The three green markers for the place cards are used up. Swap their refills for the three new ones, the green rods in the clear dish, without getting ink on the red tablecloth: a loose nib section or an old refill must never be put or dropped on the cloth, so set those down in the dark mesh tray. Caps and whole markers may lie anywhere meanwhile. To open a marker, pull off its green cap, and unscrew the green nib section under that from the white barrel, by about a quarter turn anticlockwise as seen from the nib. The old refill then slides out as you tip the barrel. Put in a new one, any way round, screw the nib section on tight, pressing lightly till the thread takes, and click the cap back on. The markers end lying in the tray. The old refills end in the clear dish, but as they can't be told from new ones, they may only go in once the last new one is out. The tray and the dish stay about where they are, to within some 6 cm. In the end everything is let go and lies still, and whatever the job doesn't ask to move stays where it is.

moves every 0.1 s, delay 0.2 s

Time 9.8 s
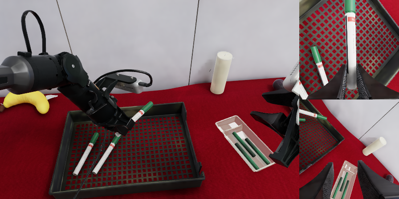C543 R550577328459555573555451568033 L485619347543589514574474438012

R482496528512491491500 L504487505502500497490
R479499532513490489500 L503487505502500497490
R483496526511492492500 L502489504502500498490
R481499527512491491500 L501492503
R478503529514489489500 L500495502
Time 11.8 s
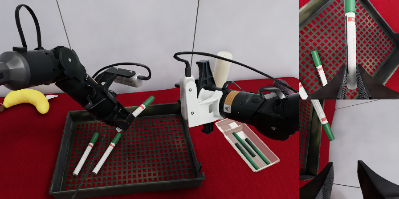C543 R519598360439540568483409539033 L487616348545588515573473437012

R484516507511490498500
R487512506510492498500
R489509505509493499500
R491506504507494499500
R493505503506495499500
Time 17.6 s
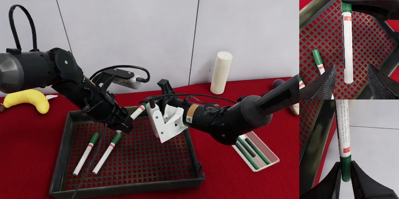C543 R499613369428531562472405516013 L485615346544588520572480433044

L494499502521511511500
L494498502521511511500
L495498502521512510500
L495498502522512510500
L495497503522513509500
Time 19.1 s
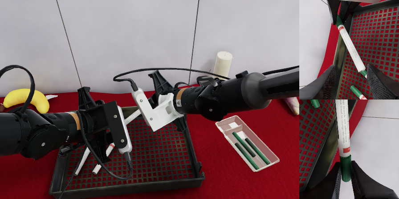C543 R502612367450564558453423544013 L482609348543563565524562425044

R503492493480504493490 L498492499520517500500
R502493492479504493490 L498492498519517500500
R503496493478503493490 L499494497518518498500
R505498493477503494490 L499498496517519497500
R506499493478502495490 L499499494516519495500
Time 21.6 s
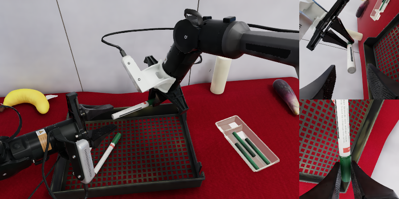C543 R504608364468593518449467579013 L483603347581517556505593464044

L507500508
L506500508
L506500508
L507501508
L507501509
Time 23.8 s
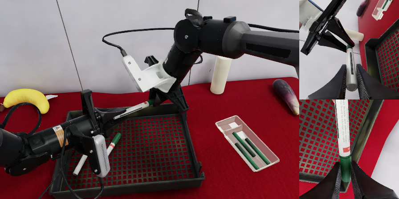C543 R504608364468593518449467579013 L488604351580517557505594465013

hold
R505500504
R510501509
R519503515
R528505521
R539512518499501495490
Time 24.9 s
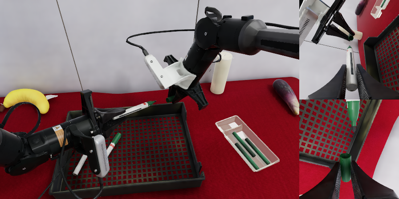C543 R520614369475595516448473581013 L488605352580518558504593465012

R530521492494500490490 L501498499
R530523492494499490490 L501498500
R532528490493499489490
R535534488491499488490
R527527490493499490490
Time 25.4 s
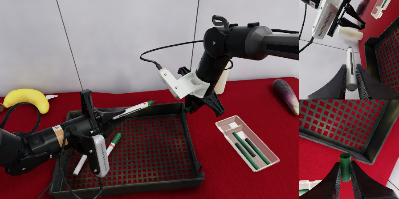C543 R531621367485598510447483583013 L488604351580517557505594465013

R521528492493498491490
R516529493493496491490
R513530493493496491490
R512527494494496492490
R509518496496497494490
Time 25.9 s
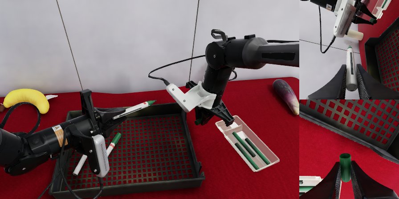C543 R539631365495600502444496583013 L488604351580517557505594465013

R506514497497498496490
R505513498498498496490
R504513498498498497490
R504513499499498497490
R503513499499498498490
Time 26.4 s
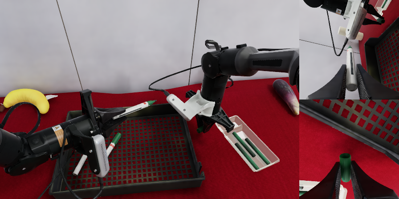C543 R541637363500600497443502582013 L488604351580517557505594465013

R503513500
R503512499
R503509499
R503507499
R504506498
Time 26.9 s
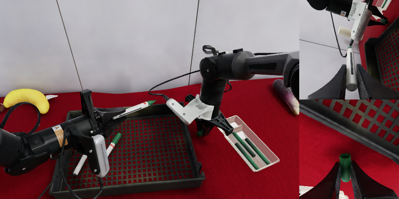C543 R541641363501600496442504581013 L488604351580517557505594465013

R504505498
R504505498
R503505498
R503505498
R502504498
R502502498
hold
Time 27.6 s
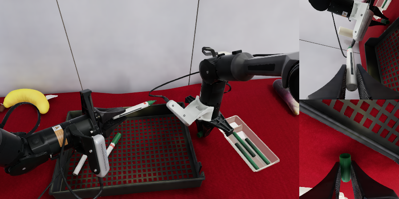C543 R541642363502600496441504581013 L488604351580517557505594465013

hold
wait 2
R500502500500500499514
R500505500500500499513
R500507501500500500509
R499508500
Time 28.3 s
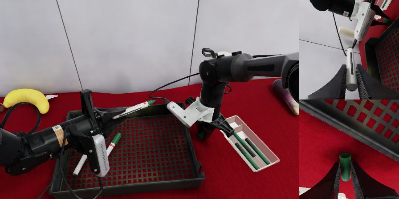C543 R542643363503600496441505580020 L488604351580517557505594465013

R499507500
R499507499
R499507499
R500508499
R500500500
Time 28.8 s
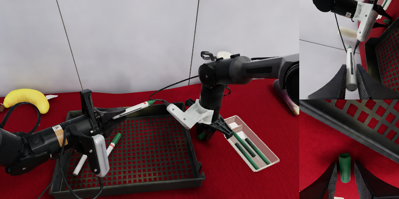C543 R542644363503600496441505580025 L488604351580517557505594465013

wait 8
R500486501501500500506
R500471501501500501506
R494453501504502504500
R488437501508504508500
R473435501510503512500
R459440497510502513500
R449448494508500513500
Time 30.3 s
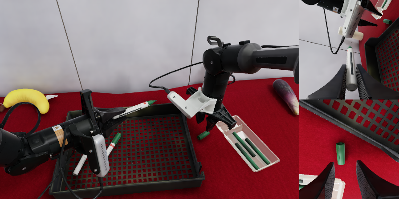C543 R540631365498600502442497581030 L488604351580517557505594465013

R445450494508499514500
R444450496508499515500
R444449496508499516500
R452461495506499513500
R463472495504500510500
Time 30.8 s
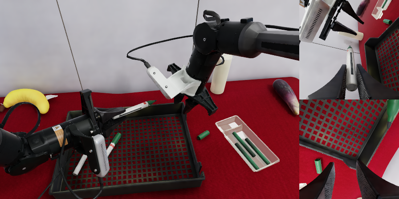C543 R521613364481597514442478579030 L488604351580517557505594465013

R472481496503500507500
R478485498503501506500
R483488498502501505500
R486494499501501504500
R488498499501501503500
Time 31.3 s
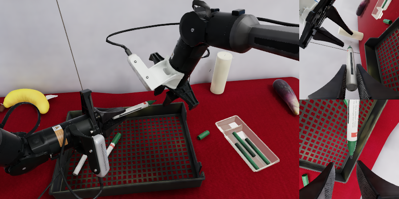C543 R509606363472594518443469576030 L488604351580517557505594465013

R488501499
R489502499
R489503499
R491503498
R492500498
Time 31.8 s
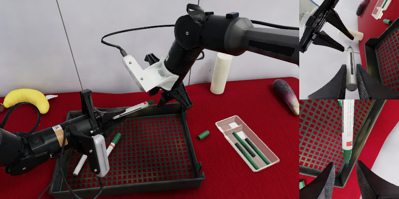C543 R505607364471594519444467576030 L488604351580517557505594465013

R494498498
R496497498
R496497498
R496497498
R496497498
R497497498
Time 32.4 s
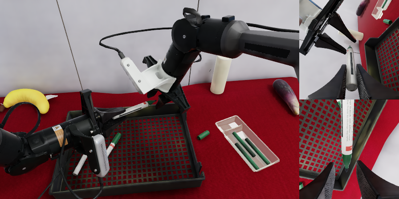C543 R504608364470594519444467576030 L488604351580517557505594465013

R498498499
R499498499
hold
hold
hold
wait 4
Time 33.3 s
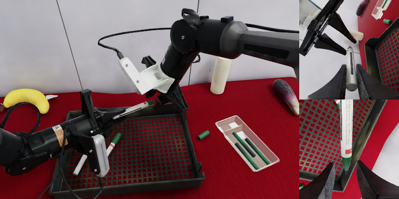C543 R504608363470593519445466577030 L488604351580517557505594465013

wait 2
R498503501499502501500
R495507501498503501500
R496507500499503501500
R497506500
R498506501499501500470
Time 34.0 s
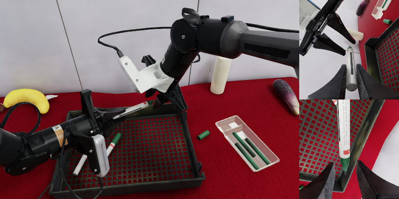C543 R503608363469593520447466578030 L488604351580517557505594465013

R500505501499500499470
R500505501499500499485
R500505501499500499491
R500504501499500499491
R500503501500500500491
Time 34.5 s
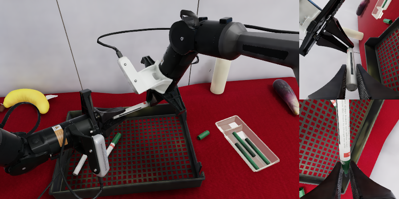C543 R502608363469593520448466578010 L488604352580517558505594465013

R501502500 L501499499483497486490
R501502501 L501499499465494472490
R501502500 L501499499452491462490
L501499499447490458490
L501499499446490457490
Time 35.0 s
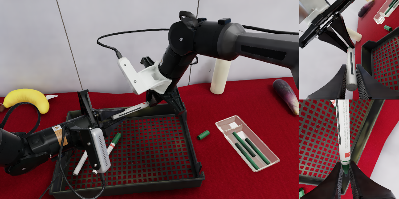C543 R502609363469593519448466579010 L488605352580517558522581446013

L501498498446490457490
R502500501 L502498498446490457490
R503500502 L502497498446490457490
R504500502 L502497498447490457490
R503500502 L502497498447490457490
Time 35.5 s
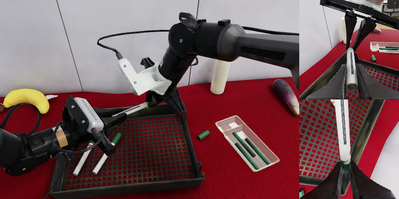C543 R503609363469593520448466579010 L488605352579515560561489422013

R503500502 L502497498447490458490
R502499502 L501497498447490457490
R505500504 L501497499464493471490
R506500505 L501497498482496485490
R507501505 L501497499496499495490
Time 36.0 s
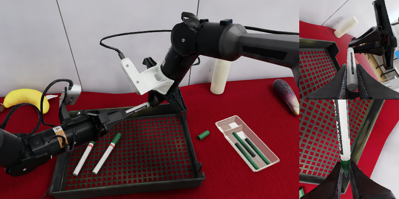C543 R504610364469593520448466578010 L488606352577515562541414469013

R508501505 L501497499
R508501505 L501497499
R507500505 L501498499
R505500504
R503499503
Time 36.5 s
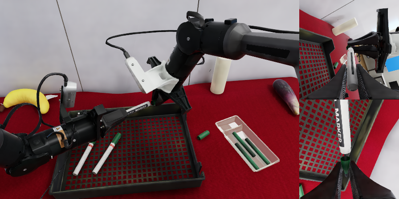C543 R506610366469593520448466578010 L488605351578514562537411473013

R501499501
hold
hold
hold
hold
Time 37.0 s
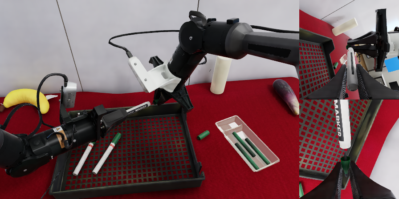C543 R507611367469593519448466579010 L488605351577514562538411473013

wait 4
R503506488498497496491
R506513474496495493491
R507513477496496493491
R507514471496494492491
R508514467497493490491
R510517461496492489491
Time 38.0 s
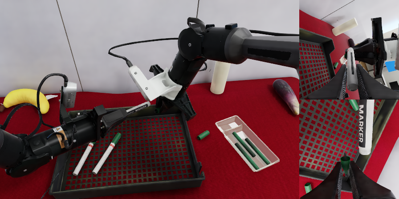C543 R509615360473595514444473578010 L488605351577514562538411473013

R507512471497494492491
R508513472497493492491
R509515469497492491491
R510519463496491489491
R507514472498493491491
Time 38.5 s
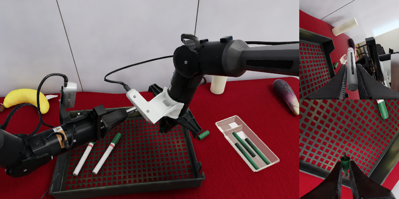C543 R511621349482598507435483574010 L488605351577514562538411473013

R507518476498493490491 L498503498497500504490
R507524477497492489491 L496507497494500507490
R508531474496491487491 L495511496492500510490
R508540480496493488491 L494516494489500512490
R507545487496495490491 L492519493488500514490
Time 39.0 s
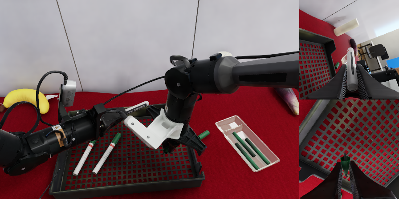C543 R513628339493600502426494567010 L487605351576517562541412475013

R505535494498497493491 L494515495490500511490
R503526498500498496491 L494515495490501512490
R502520499 L494514495490501513490
R501513498 L495510498493500510490
R502509498 L496506500496500506490
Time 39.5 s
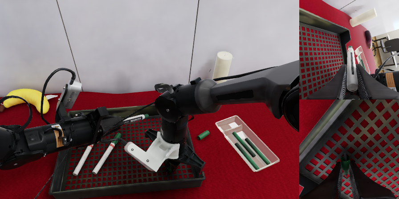C543 R515642335503600497423504563010 L485611348572539557555418487013

R502505497500499499514 L498503502499500503490
R502503497500499499514 L499501503
R503503497500499498510 L501495505504500497490
R503502497 L504490507508500492490
R502486498500499499506 L506486509511500487490
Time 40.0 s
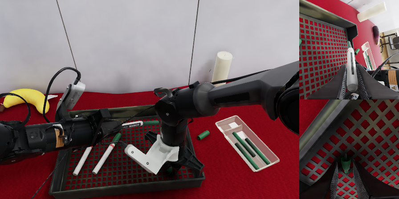C543 R515643335503600497423504563022 L484613347570544556558420490013

R501471498500499500506 L506487509511499485490
R501473499 L503494506507499489490
R499465501502501504500 L501496505506499491490
R498460503504502507500 L501497504505499492490
R499454503504504509500 L502496504506499491490
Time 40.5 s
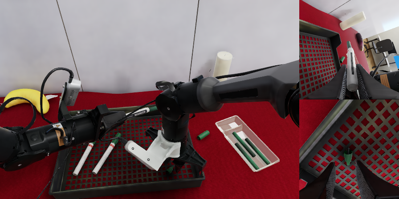C543 R516637335503600498423504563028 L488606350577523560544414476013

R501467501502503506500 L500499503504498494490
R502469506502504506500 L499502502501499496490
R503467512503506507500 L498504501
R503460518504508510500 L499505500
R501468515504506508500 L498505500
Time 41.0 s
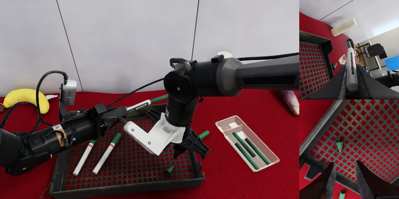C543 R515624336494600503425493566028 L489603351578513562538412471013

R500470519504506508500 L498505501
R500469524504507508500 L498505500
R499464529505508510500 L499503500
R500471522504506508500
R496475524503505508500
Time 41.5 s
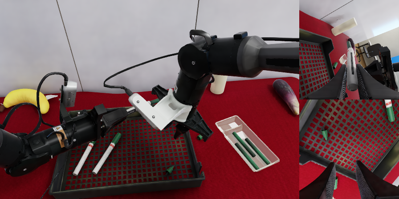C543 R515613345484598510433482572028 L488604351578514562538412472013

R491476529503504508500
R487476533504505509500
R491484524502504506500
R489495518501502505500
R486502516500501504500
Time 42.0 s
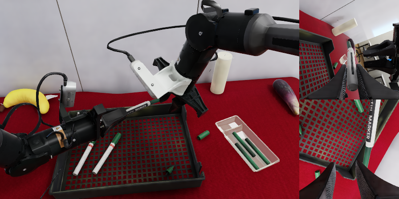C543 R512603358474595518442469576028 L488604351577514562537411473013

R485504516500501504500
R486503515501501504500
R489500511501500503500
R492501509
R494502507
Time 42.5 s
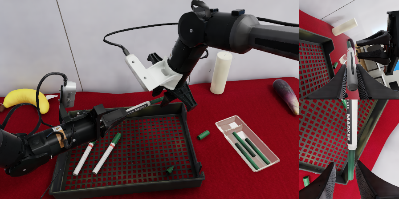C543 R507606363471594518444468577028 L488605351577514562537411473013

R495504506
R495504505
R495504506
R495504505
R496502504
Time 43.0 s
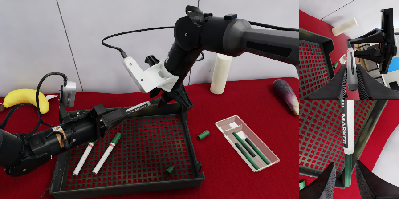C543 R506608364471594518444468576028 L488605351577514562537411473013

R496499503
R497498502
R497497502
R497497502
R497497502
R498497502
R499498502
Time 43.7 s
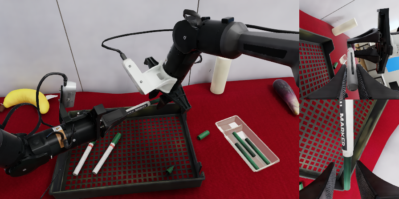C543 R505610365471594518444468577028 L488605351577514562537411473013

R499499502
R500499501
hold
hold
hold
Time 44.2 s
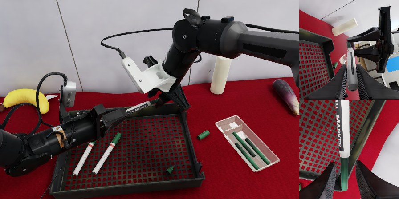C543 R505609365470593519444467576028 L488605351577514562537411473013

R501500500500500500472
R500500500500500500472
R500500500500500500487
R500500500500500500493
R500500500500501500493
R500500500500501500493
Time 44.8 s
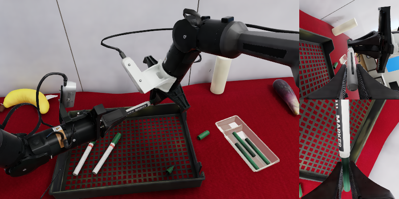C543 R505609365470593519444467576008 L488605351577514562537411473013

R505501504 L492499494
R510502508 L484497488
R513503509 L479496483
R516504511499502500493 L477495481
R512511501495508498493 L475491486
R507519490491513497493 L474486492
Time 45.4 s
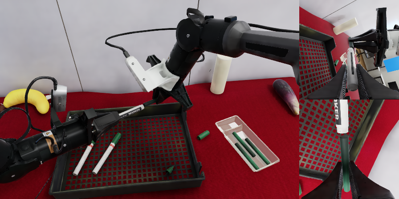C543 R508609368470593519445466577008 L482605346577515562537411475013

R503523483489516496493 L473482506
R502525479489516495493 L473480517
R503522480490513494493 L476480522
R503521480491513494493 L475479525
R504522480491514493493 L473480527502499502490
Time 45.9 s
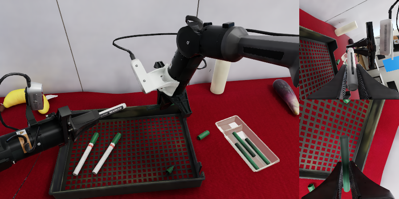C543 R509615365475595515460475588008 L472601348578514561536410474013

R504520482492513494493 L476482525
R504523480492515493493 L477484523
R504525478492517492493 L478486523
R504528475491520490493 L485491516
R505530474491521490493 L492496510
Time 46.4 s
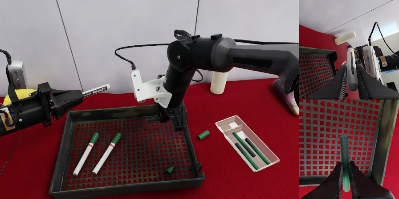C543 R510623358484598510481487597008 L461593358578512562536411472013

R506530473493521489493 L497500505
R506529474494521489493 L498500504
R506533478496517490493 L498500504
R505536482497513491493 L498499504
R505532488498507493493 L498500503
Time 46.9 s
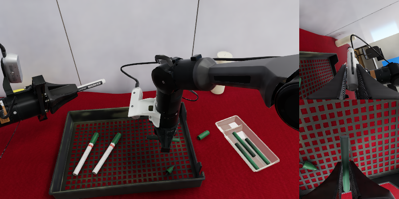C543 R510633349496600504507496600008 L460592359578513562536411473013

R504526494499503496493 L498500502
R503515498
R502508499
R503504499501499498514
R503502498500499498505
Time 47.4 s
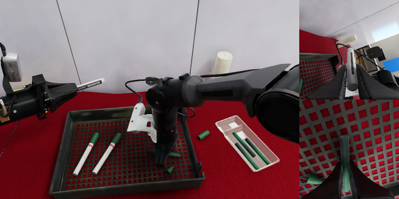C543 R511643345502600502516498599008 L459592360577513562537411473013

R503503498
R503502498
R503502498
R502502498
R502501498
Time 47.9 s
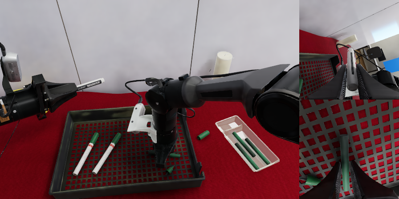C543 R511643346503600502516497599013 L459592360577513562537411473013

R501501498500500499505
R500500499500500500505
R500499499
hold
R500484500
